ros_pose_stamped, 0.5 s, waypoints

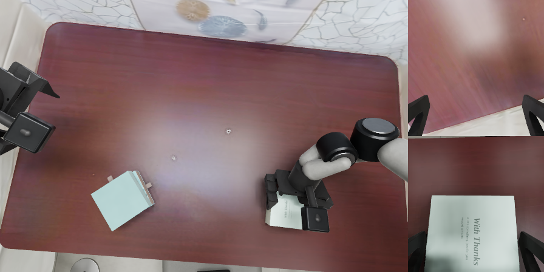R 260 -153 36, -66 12 -75, 18 98 0, 89. L 470 341 183, 4 -15 -99, -82 56 -12, 89. Camera 347 67 590, 17 -5 -98, -6 -100 4
right_pose: {position: {x: 0.2603, y: -0.1527, z: 0.0357}, orientation: {x: -0.084, y: -0.931, z: -0.031, w: 0.355}}
right_gripper: {position: 0.0889}
left_pose: {position: {x: 0.4703, y: 0.3406, z: 0.1832}, orientation: {x: 0.465, y: -0.882, z: 0.077, w: 0.019}}
left_gripper: {position: 0.0888}

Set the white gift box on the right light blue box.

right_pose: {position: {x: 0.2602, y: -0.1528, z: 0.0358}, orientation: {x: -0.085, y: -0.930, z: -0.031, w: 0.355}}
right_gripper: {position: 0.0743}
left_pose: {position: {x: 0.4705, y: 0.3405, z: 0.1832}, orientation: {x: 0.465, y: -0.882, z: 0.077, w: 0.020}}
left_gripper: {position: 0.0899}
